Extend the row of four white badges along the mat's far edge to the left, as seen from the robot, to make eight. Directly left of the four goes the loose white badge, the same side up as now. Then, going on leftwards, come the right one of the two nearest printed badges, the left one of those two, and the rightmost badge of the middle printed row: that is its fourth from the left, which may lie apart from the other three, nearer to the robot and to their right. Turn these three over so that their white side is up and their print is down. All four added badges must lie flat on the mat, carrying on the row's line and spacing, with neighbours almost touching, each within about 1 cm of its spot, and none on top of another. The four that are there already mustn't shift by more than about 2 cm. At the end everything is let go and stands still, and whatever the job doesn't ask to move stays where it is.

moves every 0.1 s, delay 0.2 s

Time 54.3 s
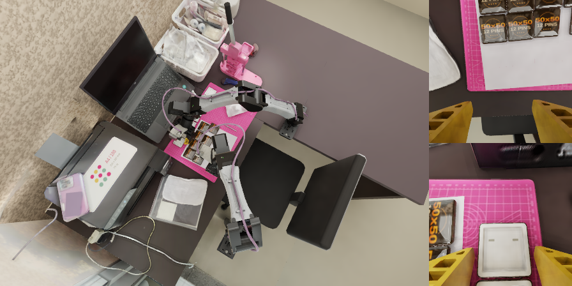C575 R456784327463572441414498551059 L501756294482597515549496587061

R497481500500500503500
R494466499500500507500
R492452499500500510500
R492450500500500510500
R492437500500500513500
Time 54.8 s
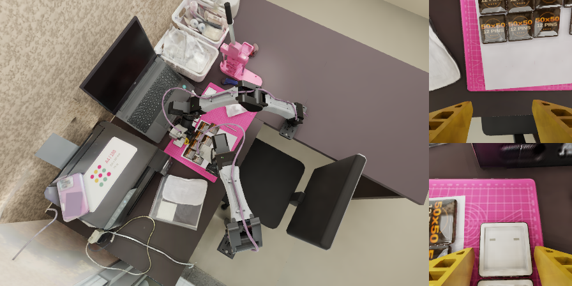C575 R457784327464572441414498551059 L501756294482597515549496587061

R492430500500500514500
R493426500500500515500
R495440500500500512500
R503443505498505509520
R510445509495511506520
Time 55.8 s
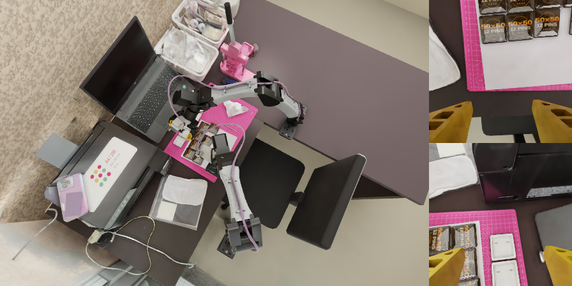C575 R461755329449564443421490561078 L501756294482597515549496587061

R510460527495512506500
R514462528495512505500
R521462533495513504500
R514462527496510506500
R513461526496509507500 L500500515
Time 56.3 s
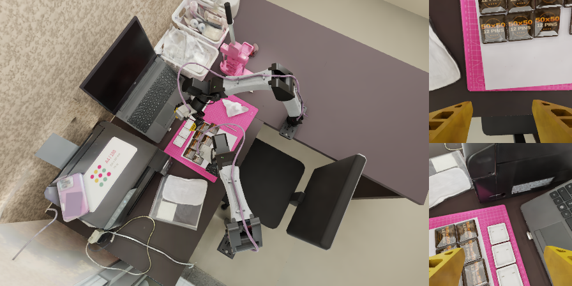C575 R468746339441562448431494572078 L501756294482597515549496587061

R516464527496509506500 L499500530
R522467530495509504500 L497499544
R518468527496508505500 L499501540
R520467525496507505500 L499504538
R523470524495506504500 L499505539
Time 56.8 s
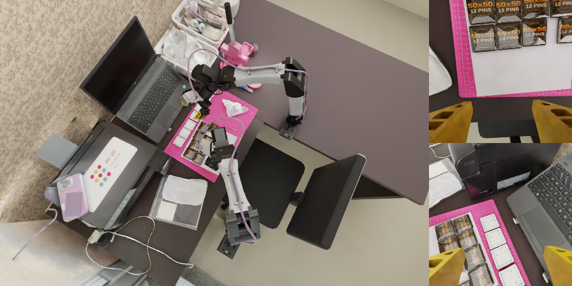C575 R473738352433559455441494581078 L500756304482597516549494587061

R527471527494506503500 L498505546
R523473523495505503500 L500507536
R524474523495505503500 L500510534
R526475522495504503500 L500512535497499501500
R529475526494505502500 L499514543
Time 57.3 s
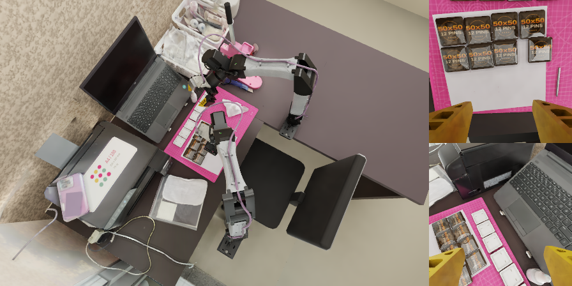C575 R480732363428556460449496586078 L499756318483597517549494587061

R525477522496504503500 L500515534
R525477521496503503500 L499520529496500501500
R526477520496502503500 L498524529496499501500
R528477523496502503500 L497527535497499501500
R525477520497502504500 L499527528497499501500
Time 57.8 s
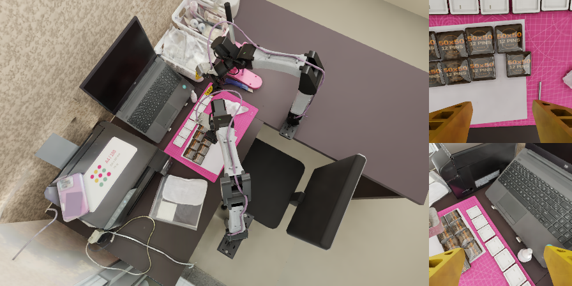C575 R487728374426555462455501590078 L499760333483597517550493587061

R517477508499500505500 L500529518496500501500
R510478498500498505500 L501528510496500501500
R506479494500498505500 L500527509
R505480495500498506500 L500527510
R504479496501498506500 L500525511
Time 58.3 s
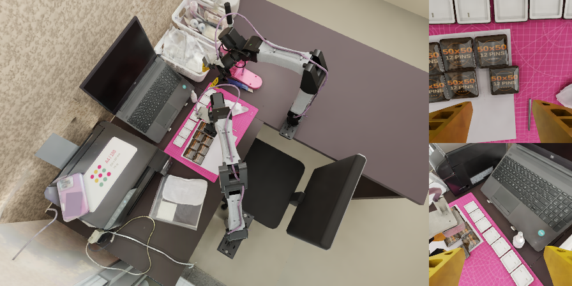C575 R493727380425556464459504591078 L498768340483597515549495587061

R504479496501498506500 L500522511
R503482496501499505500 L500520511
R502487498501499504500 L500519510
R500494500 L500518510
R498499501 L500519510
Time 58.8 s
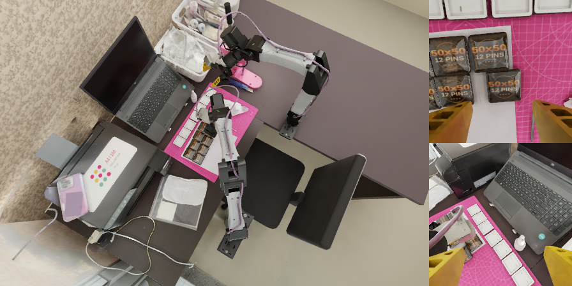C575 R494722379423552463458502591078 L498773342484598514550496587061

R498501501 L500518508
R498501501 L500516507
R498501502 L500513506
R498501502 L500512506
R498501502 L500512505
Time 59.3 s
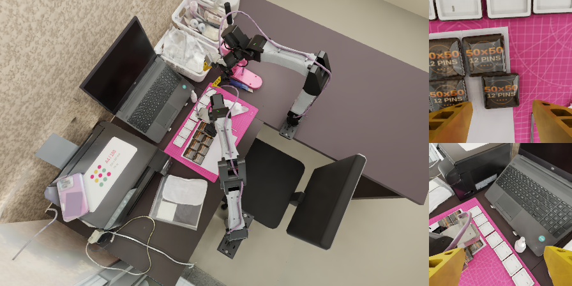C575 R494722379423552463457502590078 L498775343483598515550495587061

R498501501 L500512505
R499502501 L500511504
R499502501 L499506502
R499503501 L498501501
R499503501 L498498501
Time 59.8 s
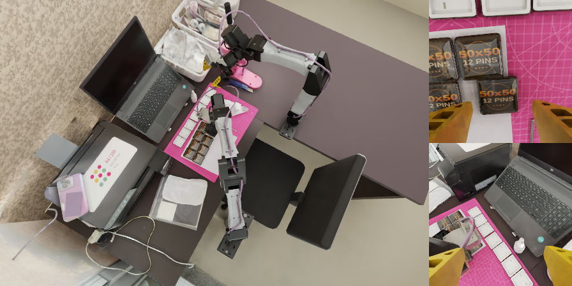C575 R494721379423551463457501590078 L498778344483598513550497587061

R500503501 L499497501
R500503501 L499498501
R500503501
R500503500
R500502500
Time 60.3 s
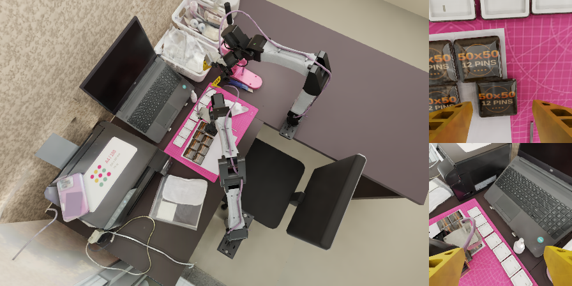C575 R494721379422551463457501590078 L498778345482597514549496587061

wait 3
L502507498499499500500
L503512498497499500500
L503513497497499500500
L503516496496500499500
L503514496496500499500
L503513496497500499500
L503513496497500499500
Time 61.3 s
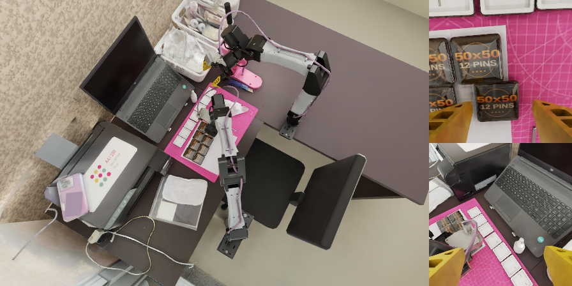C575 R494721379423551463457501590078 L498781344482598512549498587061

L503510496
L503512496497500499500
L503514495496500499500
L503515495496500499500
L503511495497500499500
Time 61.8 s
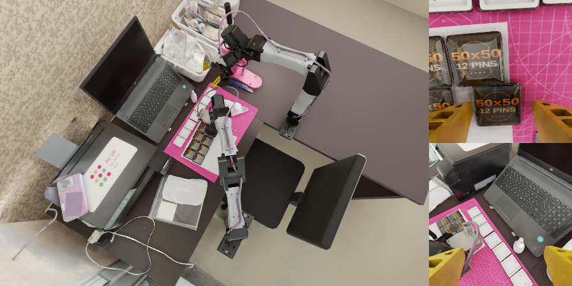C575 R494721379423552463458501591078 L498783344482598511548499588061

L503506496
L503506496
L503506496
L503506496
L503506496
L503506496
L503506496
L502505496
L502505497
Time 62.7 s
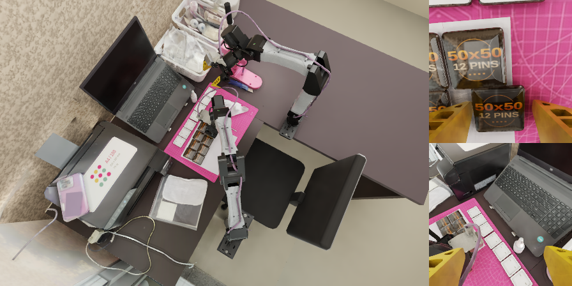C575 R494721379423552463458501591078 L498785344482598510548500588061

L503505497
L502497498500500499500
L502489500502500499500
L502486501
L502484501503500499500
L502484501
L502484501
L502484501
L502484501
L502484501
L501485502
L500487502
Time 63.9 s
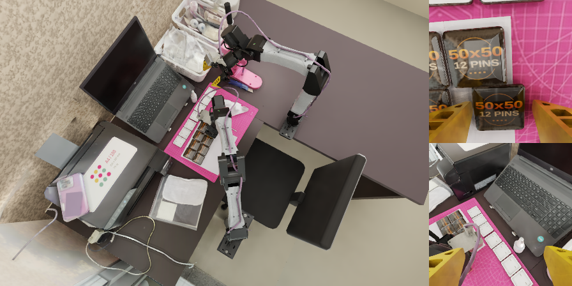C575 R494721379423552463458501591078 L499784343482598510548500588061

L500491502
L499496501
hold
hold
L499505501499501501500
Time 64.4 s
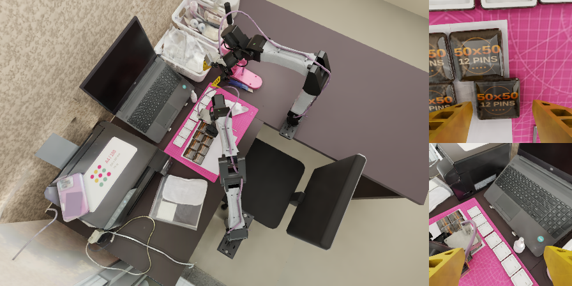C575 R494721379423552463458501591078 L499781344483598511548498588061

L499508500
L499510500498501501500
L499513499497501500500
L499516499497500500500
L499518498496500500500
L499519498496500500500
L500521498495501500500
L500521498496501500500
L499521499496501500500
L499522498496500500500
L499521498496500500500
L499522498496501500500
L500522498496501500500
L499519499496501500500
L499513500
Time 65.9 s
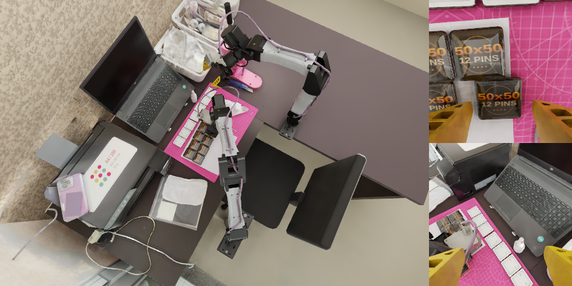C575 R494721379423552463458501591078 L499783343483598510548500588061

L499505501
L499505500
L499505500
R500500500494501498500 L499505500500500501481
R500500500489501497500 L500505500500500501481
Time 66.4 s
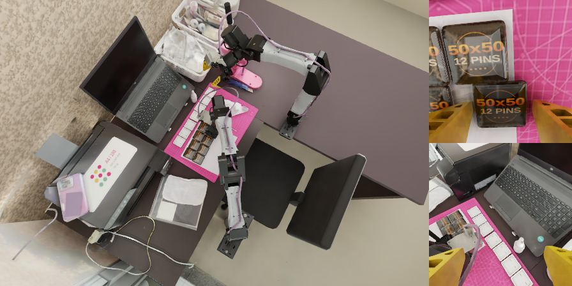C575 R494721379423552463458501591078 L499785343483598508549501587061

R500500498484502495500 L500505499500499500490
R500497498482502496500 L500504499499499500494
R500493496480502496500 L500496501502499500494
R500491494480501496500 L500487503504500500494
R500491493480501496500 L500472506507500501504
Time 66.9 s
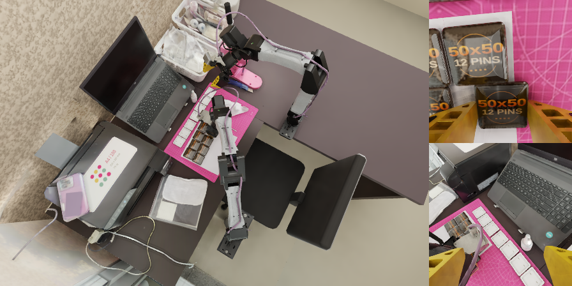C575 R494724379425551458461517591078 L499785343482598508549502587048

R500492492480501496500 L499458508510500501500
R501493493484501498500 L499456508511500501500
R501493493485501498500 L499442509514499502500
R500495493486501498500 L499428509516499502500
R500496493486501498500 L499416508517500502500
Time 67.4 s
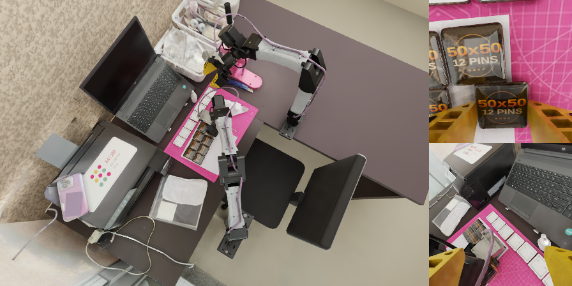C575 R493723377426547451465536587078 L499783344482598511549499587048

R500498495489500499500 L500427506515500502500
R500499496492499500500 L500442504512500501500
R500500493489500499500 L499452501514504504500
R499501490485501498500 L499454498517508508500
R499502486482501496500 L498448496522511511500
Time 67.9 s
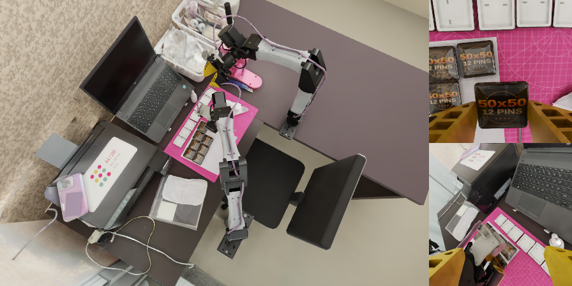C575 R493722375427543448468546583078 L498771346481596522550491586048

R499499484481501497500 L494437503528513513500
R498496481481501497500 L492432507532514515500
R498495477480500498500 L489432507533514516500
R498492476480501499500 L487435504533514516500
R498489475481501500500 L486435502532514516500
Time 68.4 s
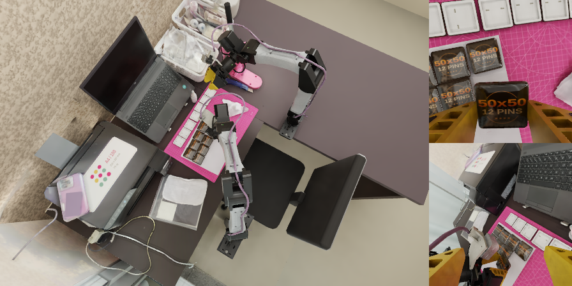C575 R493727371428538442477566571078 L499766339476588541564483575048

R499484474482501501500 L484434500533514516500
R498481474483501502500 L483432499533514515500
R498481473483501502500 L484431497533515515500
R497482473483501501500 L487430497533516515500
R497483472483502501500 L489431495533516515500
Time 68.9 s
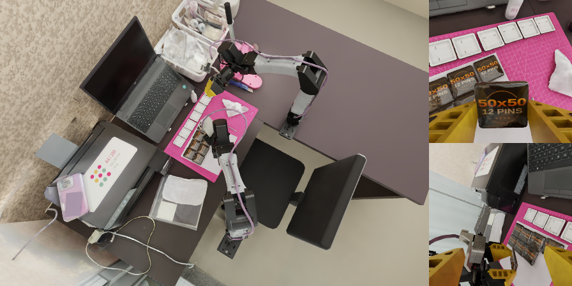C575 R492730362428529437486583554078 L495758333474571565579477557048

R497482472483502502500 L490431494534517515500
R498482473483503502500 L492432494534517516500
R496481475483504502500 L493432494534518516500
R495480476484505502500 L496431494534518517500
R495480477484505503500 L497431494534518518500
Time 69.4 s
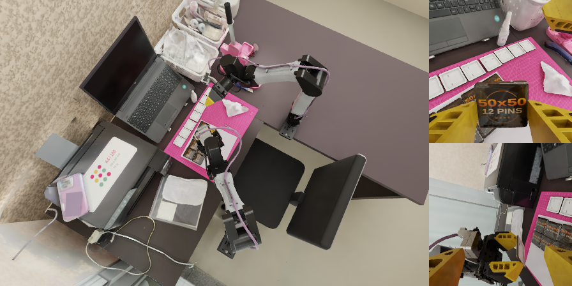C575 R491732350429519432494594533078 L490751327478550584589475538048

R495481478484506502500 L500431495534519518500
R495482479483506502500 L501432495534519519500
R495484480482506501500 L503434497534519519500
R495486482482506501500 L505440498533519520500
R495489485482506499500 L508449501531519519500
